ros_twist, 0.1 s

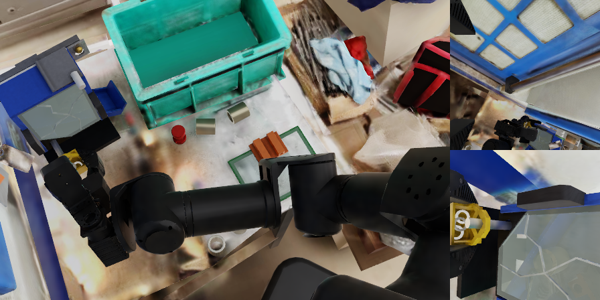R 608 -138 41, 73 -35 -59, -44 -90 0, 53. L 265 227 540, 56 -11 -82, -18 -98 1, 108. Camera 178 19 1032, 16 -31 -94, -88 -47 0

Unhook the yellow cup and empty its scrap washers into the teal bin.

right_twist: {linear: {x: 0.002, y: -0.001, z: 0.004}, angular: {x: 0.00, y: 0.00, z: 0.00}}
right_gripper: {position: 0.012}
left_twist: {linear: {x: 0.000, y: 0.000, z: 0.000}, angular: {x: 0.00, y: 0.00, z: 0.00}}
left_gripper: {position: 0.108}
